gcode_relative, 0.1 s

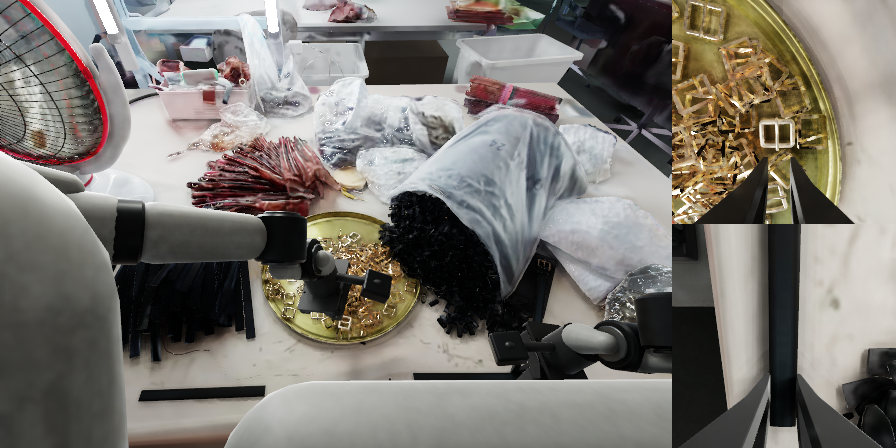R 262 -249 15, 0 25 -97, 100 0 0, 16. L 365 56 44, -5 -25 -97, -97 24 -1, 14. Base. Camera 63 63 590, 69 -1 -72, -1 -100 1

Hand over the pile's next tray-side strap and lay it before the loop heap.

T1 G91 G1 X0.0 Y0.0 Z0.0 A0.0 B0.0 C0.0 S2.7
T2 G91 G1 X0.0 Y0.0 Z0.0 A0.0 B0.0 C0.0 S14.5
